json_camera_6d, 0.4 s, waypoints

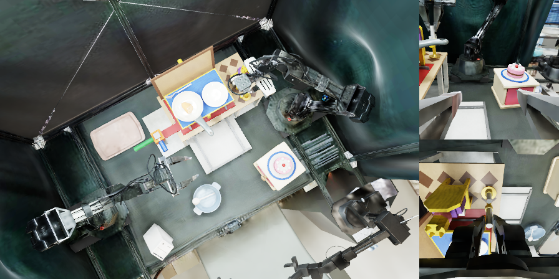R 151 -192 1221, -29 31 90, 51 85 -12, 10. L -64 104 1202, 92 -35 15, 38 90 -22, 62. Camera 1459, 0 -14 -99
{"right": {"position": [0.151, -0.192, 1.221], "rotation": [0.807, -0.427, 0.408, 0.512, 0.850, -0.124], "gripper": 0.010}, "left": {"position": [-0.064, 0.104, 1.202], "rotation": [0.061, -0.265, -0.962, 0.375, 0.900, -0.224], "gripper": 0.062}}

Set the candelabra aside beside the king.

{"right": {"position": [0.151, -0.192, 1.222], "rotation": [0.809, -0.426, 0.404, 0.511, 0.850, -0.126], "gripper": 0.030}, "left": {"position": [-0.072, 0.107, 1.201], "rotation": [0.060, -0.266, -0.962, 0.375, 0.899, -0.225], "gripper": 0.062}}
